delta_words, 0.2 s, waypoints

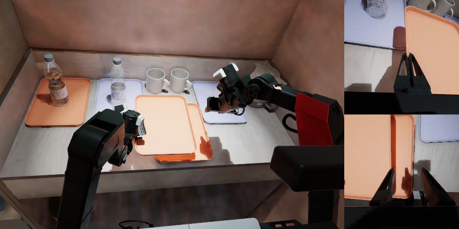R 223 526 559, -17 85 51, 99 12 12, 45. L -51 627 556, 4 48 88, 94 -31 12, 1. Camera 719, 10 71 70, 99 -14 0

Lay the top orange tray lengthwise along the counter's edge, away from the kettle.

R right 11 down 32 away 7 tipnear 3 tipleft 2 close 27 L right 0 close 1
